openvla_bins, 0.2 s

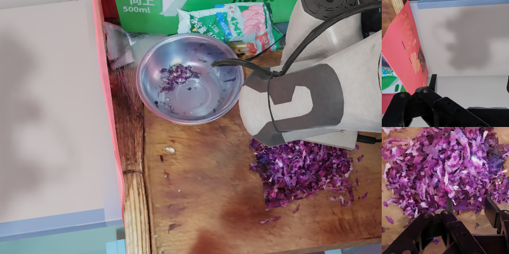R 172 6 1052, 1 47 88, -98 -19 11, 45. L -302 46 616, -2 0 100, -100 8 -2, 87. Camera 969, 0 -47 -88

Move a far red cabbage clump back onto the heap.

128 128 128 128 128 128 131 128 128 128 128 128 128 254
